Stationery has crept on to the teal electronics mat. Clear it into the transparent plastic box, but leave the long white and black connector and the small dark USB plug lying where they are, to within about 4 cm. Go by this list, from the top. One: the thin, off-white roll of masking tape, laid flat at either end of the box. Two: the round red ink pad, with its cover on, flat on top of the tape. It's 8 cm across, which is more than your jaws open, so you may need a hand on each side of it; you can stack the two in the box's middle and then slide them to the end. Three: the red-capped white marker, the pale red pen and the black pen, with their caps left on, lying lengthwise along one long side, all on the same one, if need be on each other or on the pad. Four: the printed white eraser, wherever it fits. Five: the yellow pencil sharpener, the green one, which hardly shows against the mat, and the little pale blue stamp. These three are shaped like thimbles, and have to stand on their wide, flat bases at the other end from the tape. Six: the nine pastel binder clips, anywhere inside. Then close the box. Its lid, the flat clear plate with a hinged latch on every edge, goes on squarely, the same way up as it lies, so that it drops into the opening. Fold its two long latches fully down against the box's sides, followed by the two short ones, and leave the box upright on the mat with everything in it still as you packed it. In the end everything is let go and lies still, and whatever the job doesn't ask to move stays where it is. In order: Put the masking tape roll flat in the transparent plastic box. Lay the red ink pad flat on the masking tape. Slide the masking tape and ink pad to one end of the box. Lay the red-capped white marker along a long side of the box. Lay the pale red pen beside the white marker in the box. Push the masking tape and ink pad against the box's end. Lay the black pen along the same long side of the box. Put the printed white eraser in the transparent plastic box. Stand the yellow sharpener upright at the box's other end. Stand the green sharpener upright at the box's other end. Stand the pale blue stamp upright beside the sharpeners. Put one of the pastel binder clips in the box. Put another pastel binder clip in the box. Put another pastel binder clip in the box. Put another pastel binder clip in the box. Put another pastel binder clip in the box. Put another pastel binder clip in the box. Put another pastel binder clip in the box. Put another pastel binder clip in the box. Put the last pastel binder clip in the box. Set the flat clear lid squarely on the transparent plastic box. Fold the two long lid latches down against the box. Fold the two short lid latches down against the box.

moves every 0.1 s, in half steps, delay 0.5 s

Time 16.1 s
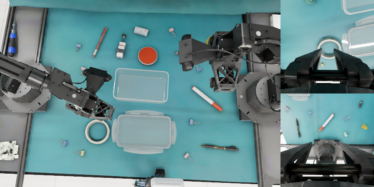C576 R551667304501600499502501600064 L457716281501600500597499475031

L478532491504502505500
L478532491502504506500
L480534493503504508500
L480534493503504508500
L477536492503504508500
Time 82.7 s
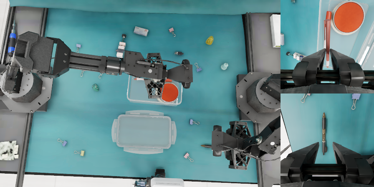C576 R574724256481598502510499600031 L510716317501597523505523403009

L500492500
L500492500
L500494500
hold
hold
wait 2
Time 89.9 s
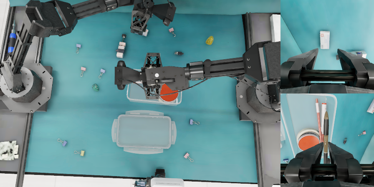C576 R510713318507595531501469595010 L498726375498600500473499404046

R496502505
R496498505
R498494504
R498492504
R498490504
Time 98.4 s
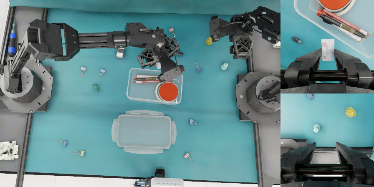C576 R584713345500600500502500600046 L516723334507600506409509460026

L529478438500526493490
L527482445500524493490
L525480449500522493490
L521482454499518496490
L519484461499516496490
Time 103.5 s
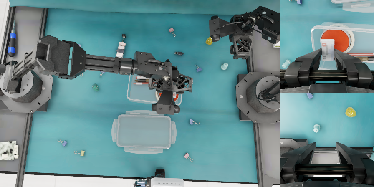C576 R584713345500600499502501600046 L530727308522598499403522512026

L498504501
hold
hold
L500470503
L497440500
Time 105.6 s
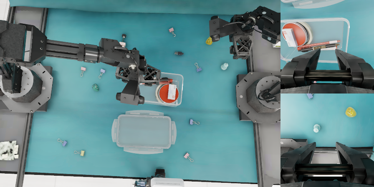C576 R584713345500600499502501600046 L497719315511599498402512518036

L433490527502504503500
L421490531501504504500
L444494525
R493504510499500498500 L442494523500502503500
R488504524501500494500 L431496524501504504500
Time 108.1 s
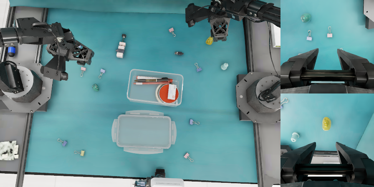C576 R574721366520598498503502600046 L439713332502600500404501528045

R499498496 L491508504
R499498496 L492508503
R499496498 L492508503
R499496498 L494506502
R498496497 L497506502
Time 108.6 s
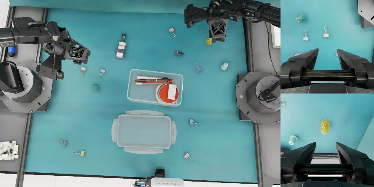C576 R574724366520598498503501600046 L436713333501600501404501529045

R498498497 L498504501
hold
hold
hold
hold
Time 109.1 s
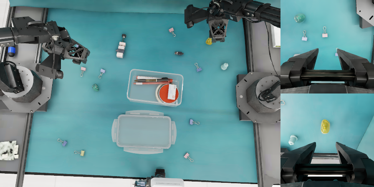C576 R574724366520598498503501600046 L435713333500600500404500529045

hold
hold
R493520500
R486538498
R489560498
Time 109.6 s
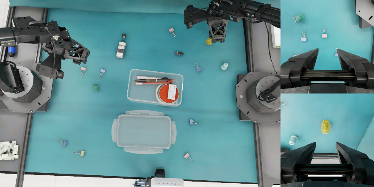C576 R574723366520598499503501600046 L435714334499600500404499529045

R493572498
R500568500
R502558499
R502534499
R502518499
R502508499
R503508498
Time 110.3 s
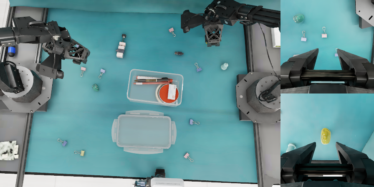C576 R572734366520598499503500600046 L435714334499600500404499529045

R502504499
hold
hold
hold
R500500500499500498460
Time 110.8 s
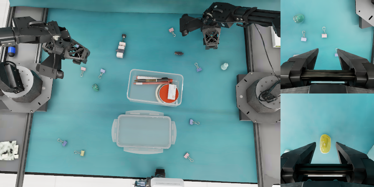C576 R572738366520598499503501600046 L435714334499600500404499529045

R502500499499500498460
R500500500499500498469
R498500501500500500475
R498500501500500500475
R497498502500500500475
R497470502
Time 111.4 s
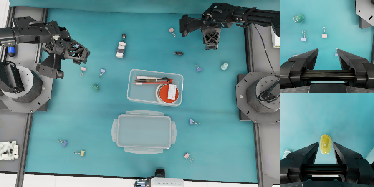C576 R572738365521598498503501600026 L435714334499600500404499529045

R498442501
R478434487
R452440473
R445452466502500503490
R440462463
R436470461
R431474457502502503490
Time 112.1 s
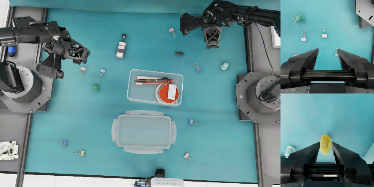C576 R571731364523597497503502600026 L435714334499600500404499529045

R451482471
R452484469
R446484465
R432480456501502502490
R450486467
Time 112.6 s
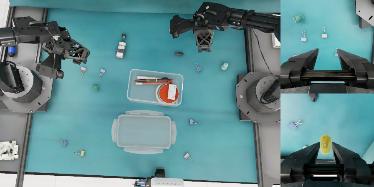C576 R558725355522598498504501600026 L435714334499600500404499529045

R452486469
R445482466
R432480456500502503490
R450484467
R450484467
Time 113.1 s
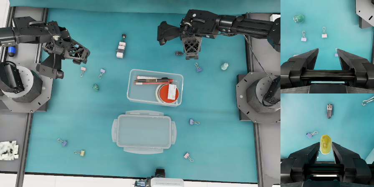C576 R548723347522597498504501600026 L435714333499600500404499529045

R445482466501504502490
R432478456
R450484467
R450482467
R442478466500504503490
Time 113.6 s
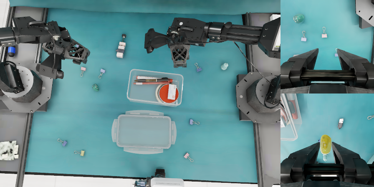C576 R536720339522597498506501600026 L435714333499600500404499529045

R431476454
R452482466
R452482466
R442476466
R431474454501502504490
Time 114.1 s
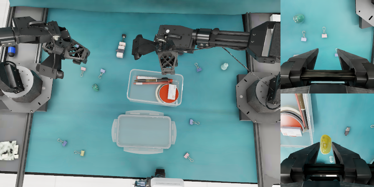C576 R526718332523597498508501600026 L435714333499600500404499529045

R452478466
R452480466
R450480470
R449478468
R457480469500502503490
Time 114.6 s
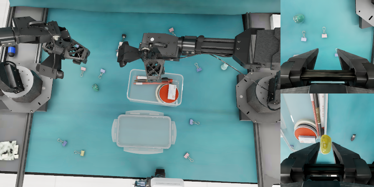C576 R513715322523597497508501600026 L435714333499600500404499529045

R465480476
R475492484
R484498492
R491502494
R491502494
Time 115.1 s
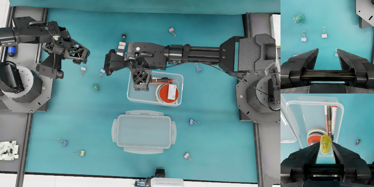C576 R504714315524597497509500600026 L435714333499600500404499529045

R491502494
R494506492
R494506492
R498502494
R499496498
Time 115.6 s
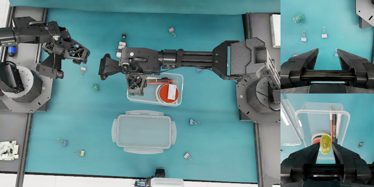C576 R502716313523597497510500600026 L435714333499600500404499529045

R499492498
R500492500
R500490500
R500490500
R500492500
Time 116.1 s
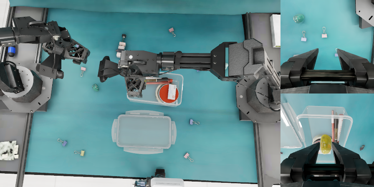C576 R501718312523597497510500600026 L435714333499600500404499529045

R498490501
R498490501
R498490501
R500490500
R497494500
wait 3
R502510493500502500490
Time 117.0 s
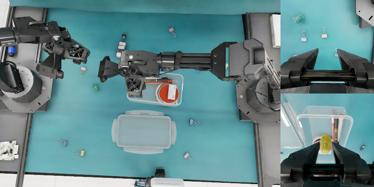C576 R501718312522597497510501600026 L435714333499600500404499529045

R505522486
R503548488
R502570489
R502558493
R503566498
R504576499
R506578498
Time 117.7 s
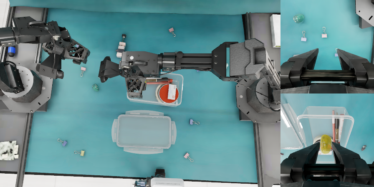C576 R501721311521598497511501599026 L435714334499600500404499529045

R506570498
R505548496
R506530498
R508522497
R508520497
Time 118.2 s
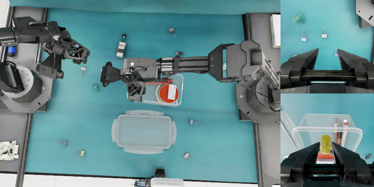C576 R501732311520598497511501599026 L435714334499600500404499529045

R508520497
R505514496
R503508498
R503504500
R500502500500502500514
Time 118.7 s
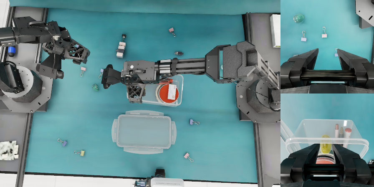C576 R501736311520598497511501599026 L435714334499600500404499529045

R498500501498502501510
R498500501500502500507
hold
hold
hold
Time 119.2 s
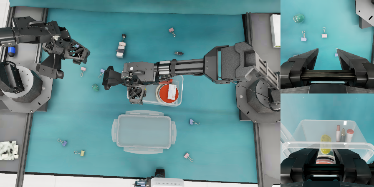C576 R502738310522598497511501599027 L435714334499600500404499529045

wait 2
R498468501
R498438501
R497442502
R493426500500500507500
R491414502500500507500
R491398502502500509500
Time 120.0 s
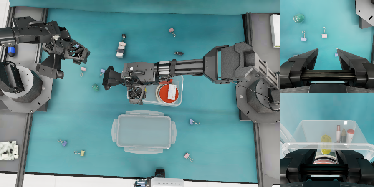C576 R502738310523597497512501599035 L435714334499600500404499529045

R492418503502500509500
R523444510501498512500
R550460517501498514500
R566468525502496516500
R574480532502498516500
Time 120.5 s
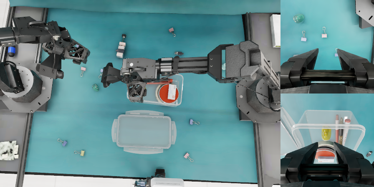C576 R502725310524597497512501599035 L435714334499600500404499529045

R578490534501498514500
R581496532502498513500
R560498523500498510500
R560498523502498509500
R568502524500496510500
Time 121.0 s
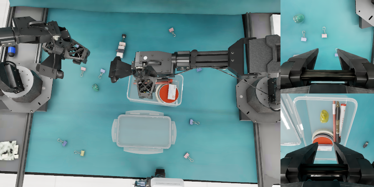C576 R512717312515599498510501599035 L435714334499600500404499529045

R578502527501496512500
R560502523502498509500
R560504523502500509500
R570508523502498509500
R579506529501498512500
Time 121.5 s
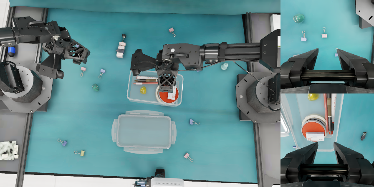C576 R527717317508600498508501600035 L435714334499600500404499529045

R560506523500498507500
R560506520500498507505 L510502487494500502500
R570510520500498507505 L522504476488500504500
R581510525500498510500 L529504468484500505500
R561510522499500506500 L524500475488500504500
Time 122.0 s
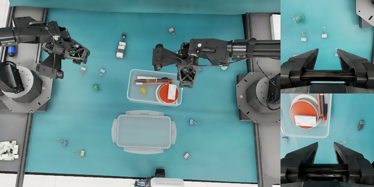C576 R542716322499600500507500600035 L435714334499600500404499529045

R562512519499500506500 L530500470485500504500
R570514517499498506500 L537502460479500506500
R578512524499498508500 L546502451476500508500
R560512517499500506500 L534502462482502506500
R560512517498500507500 L534504462481502504500
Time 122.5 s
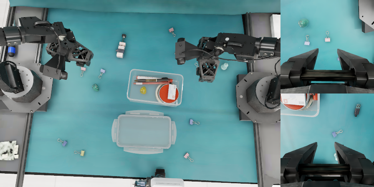C576 R556716327492600501506500600040 L439715330497600493404499529045

R564514515496498505500 L536504461481500504500
R565514517496502505500 L535506459481500504500
R557514513 L528504464484502505500
R542514506497500502500 L522502473487502502500
R530522503 L513508480491502502500
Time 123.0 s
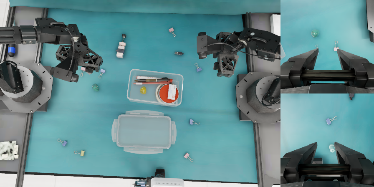C576 R569716331485599501502499600040 L446716322492597478404498528045

R520528500 L508512487
R514530502 L504514489
R513528500 L503514490497502500500
R514528499494500499500 L497514490
R512528499 L497514490496500501500
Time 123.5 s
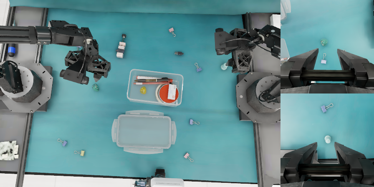C576 R580717335480598502502498600040 L451719315488594467404498528045

R512528499494502499500 L494516489
R510526497494502499500 L496512491
R508522497493500498500 L497506492
R505516496495500496500 L495502494
R505514496495502496500 L495502494
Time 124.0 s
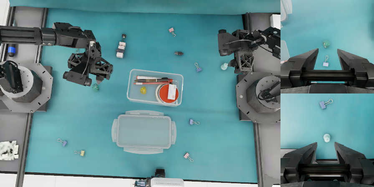C576 R582720336478598502502498600040 L453722314489593466404499528045

R505514494495500496500 L495500494
R504514495495500496500 L496500495
R504510495495500496500 L498500497
R502504499
hold
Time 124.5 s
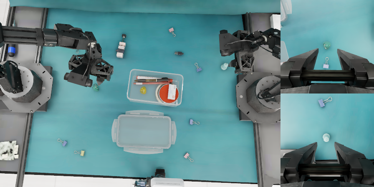C576 R583722336478597503502498600040 L452723314489593465404499528045

hold
hold
hold
hold
L503518498
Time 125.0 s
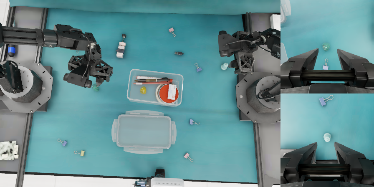C576 R584723335479598500502500600040 L452723313488593465404498528045

L509536496
L508558497
L503570498
L500564500
L497554500
L497532500
L497516500
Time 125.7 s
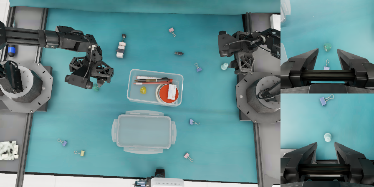C576 R584723335479598500502500600040 L453728313489593465404499529045

L497508500
L497506500
L497504500
hold
hold
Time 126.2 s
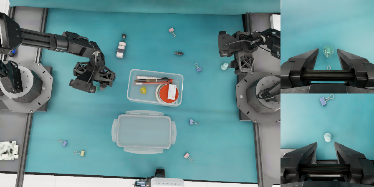C576 R584723335479598500502500600040 L453737312489593465404500528045

hold
L501500502500500500460
L501500502500500500460
L500500500500500500469
L500500500500500500474
L500500500500500500474
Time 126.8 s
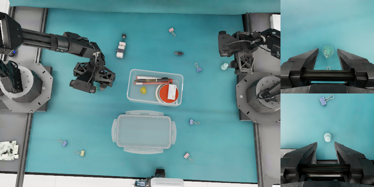C576 R584723335479598500502500600040 L453738312488593465404499528038

L500500500500500500474
L500472500
L500446500
L535426496
L567416493
L583430488
L585444487
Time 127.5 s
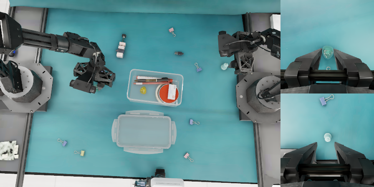C576 R584723335479598500502500600040 L452738312487593465404498529027

L580458487
L582460486
L583458488
L582458486
L582458486
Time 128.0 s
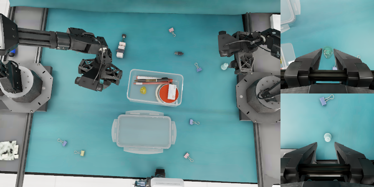C576 R584723335479598500502500600040 L464724310487593465404498529027

L585456487
L583456488
L581462485
L574472485
L563476488
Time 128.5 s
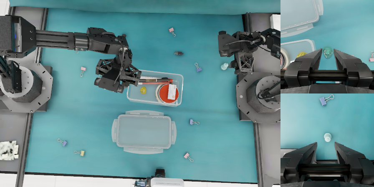C576 R584723335479598500502500600040 L480717307487593465404497529027

L553480491
L540480493
L521490494
L510498497
L508502497
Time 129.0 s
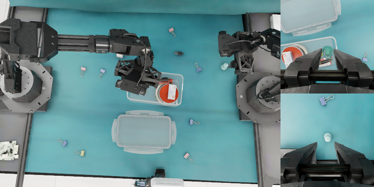C576 R584723335479598500502500600040 L496713304486593465404497529027

L504506495
L500506497
L499506496
L500504497
L503500498
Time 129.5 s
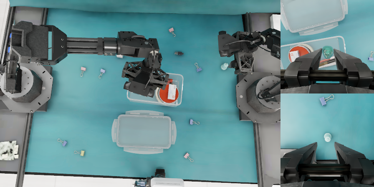C576 R584723335479598500502500600040 L500714304487593465404497528027

L503496498
L505492496
L503490498
L503490498
L505488496
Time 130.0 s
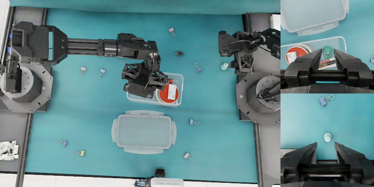C576 R584723335479598500502500600040 L499718304487593465404497528027

L503490498
L503490498
L504490499
L503490500
L503492500
L502490499
L503492500
L501494502
L503496500
L503496500
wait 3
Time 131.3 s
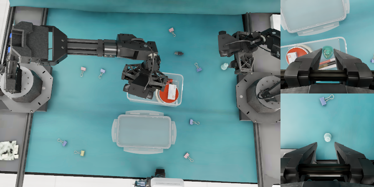C576 R584723335479598500502500600040 L499717303488593465404498528027

R501520504 L499510496500502500490
R504540509 L499518488
R506558508 L500548490
R508570497 L495576494
R505552494 L492568499
R506542491 L491576502499500508490
R507542490 L490584500499500508490
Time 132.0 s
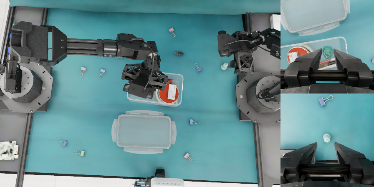C576 R583726337479598501502499600040 L500717303489593465404500529027

R507532490 L488586501499498508490
R507518490 L488576501500498507490
R507508490 L487556502499500508490
R506506488 L486538501499500508490
R507506490 L487528502499500506490
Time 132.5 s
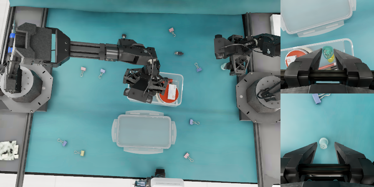C576 R583736338479598501502499600040 L501727302491593465405502530027

R507506490 L486528501499500506490
R504504492 L487526502499500508490
R502502496 L488522501499498508490
R500502497500500500461 L490516503499498506490
R500500497500500500461 L494510502
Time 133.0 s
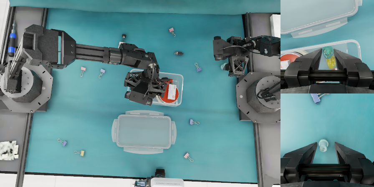C576 R584738338479598501503500600040 L501734302491593465404501530027

R499500498500500500475 L496508501
R500500500500500500480 L498506501
R502500499500500500480
R500500500500500500480
L498500501500500500514
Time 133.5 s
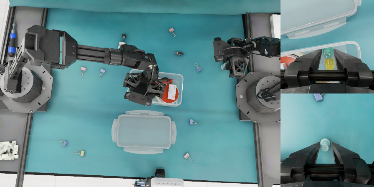C576 R584738337479598500503500600021 L500736301489593465404499530027

L500500500500500500509
L501498502500500500507
hold
hold
hold
